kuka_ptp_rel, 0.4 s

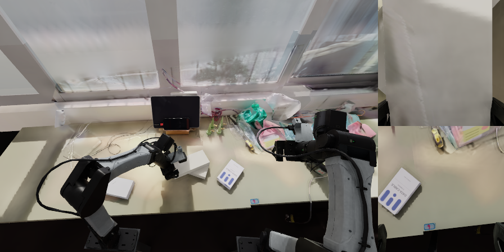R joints -14 76 98 -84 -7 -13, 270 -354 317, 47 2 -88, 2 -100 -1, 98. L joints -30 100 64 -35 13 30, 304 90 65, 15 -34 -93, -89 -46 2, 85. Camera -63 -13 836, 65 4 -76, 6 -100 0

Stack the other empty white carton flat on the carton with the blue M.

R: GRIP(97.7)
L: PTP_REL {A1 0.09, A2 -0.14, A3 0.02, A4 -1.32, A5 0.05, A6 0.03}
L: GRIP(83.1)
